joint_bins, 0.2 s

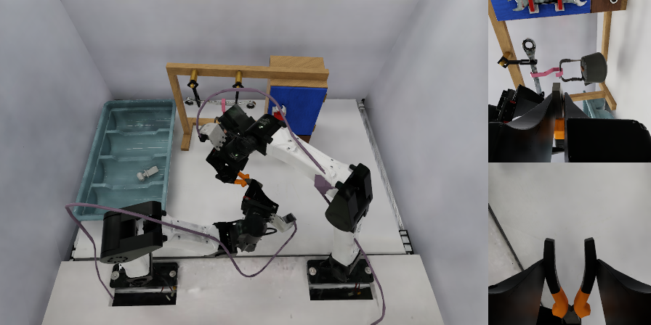R joints 48 108 106 -59 -18 -13, 259 45 208, 9 54 -83, 91 -38 -15, 56. L joints -81 98 44 41 -59 81, 222 -39 195, 93 -35 -11, -9 8 -99, 10. Camera -167 10 942, 53 -2 -85, -2 -100 1

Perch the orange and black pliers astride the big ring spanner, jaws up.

128 128 128 128 128 128 189 128 127 128 127 128 128 0
